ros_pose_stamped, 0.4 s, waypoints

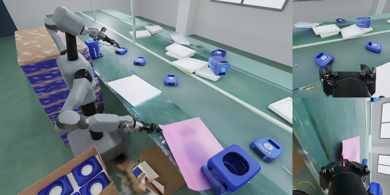R 346 -651 24, 79 -36 -51, 47 -20 86, 10. L 535 318 312, 77 -22 -60, -27 -96 1, 88. Camera -156 -1160 936, 44 63 -64, 82 -57 0
right_pose: {position: {x: 0.3461, y: -0.6513, z: 0.0237}, orientation: {x: 0.726, y: 0.476, z: 0.267, w: 0.420}}
right_gripper: {position: 0.0097}
left_pose: {position: {x: 0.5354, y: 0.3178, z: 0.3123}, orientation: {x: 0.887, y: -0.120, z: 0.442, w: 0.065}}
left_gripper: {position: 0.0878}

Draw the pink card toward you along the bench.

right_pose: {position: {x: 0.3505, y: -0.6022, z: 0.0256}, orientation: {x: 0.704, y: 0.502, z: 0.290, w: 0.410}}
right_gripper: {position: 0.0000}
